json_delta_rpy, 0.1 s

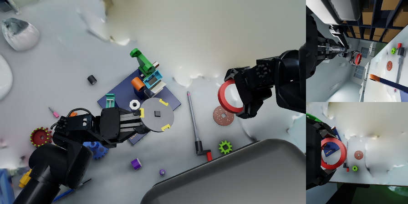R 257 -235 228, 2 18 -98, -99 13 0, 96. L 269 9 288, -27 -95 18, 93 -31 -19, 11. Camera 164 42 907, 23 -9 -97, -36 -93 0

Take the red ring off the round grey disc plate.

{"right": {"position": {"x": -1.3, "y": -10.2, "z": -9.1}, "rotation": {"roll": -0.4, "pitch": 0.4, "yaw": -1.9}, "grip": 0.66}, "left": {"grip": 0.00}}
